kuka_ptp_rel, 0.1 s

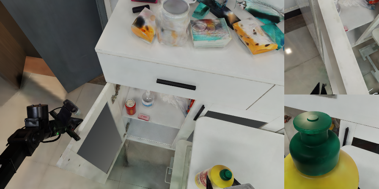R joints 21 27 30 -19 2 -1, 249 -219 196, 90 31 -30, 32 -95 0, 61. L joints 11 87 57 -23 30 34, 391 295 84, 59 -38 -72, -53 -85 1, 0. Camera 153 -10 788, 50 9 -86, 17 -99 0

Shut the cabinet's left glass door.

R: PTP_REL {A1 -0.11, A2 -0.38, A3 -1.43, A4 0.75, A5 -0.11, A6 -0.04}
R: GRIP(45.1)
L: PTP_REL {A1 -2.48, A2 -2.04, A3 -2.83, A4 3.22, A5 -1.80, A6 -3.02}
